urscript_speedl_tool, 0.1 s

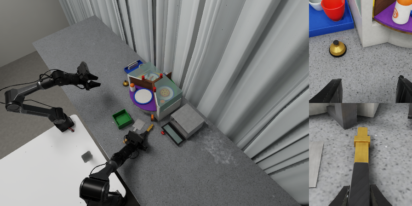R -70 1046 429, 50 44 74, 83 0 -56, 14. L -346 857 701, 73 59 34, 42 1 -91, 49. Camera 1065, 0 84 54, 100 0 0

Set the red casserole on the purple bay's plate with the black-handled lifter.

speedl(in_tool([0.006, -0.004, 0.004, 0.00, 0.00, 0.00]), a=5) # right
rq_move(255) # right
speedl(in_tool([0.000, 0.000, 0.000, 0.00, 0.00, 0.00]), a=5) # left
rq_move(127) # left
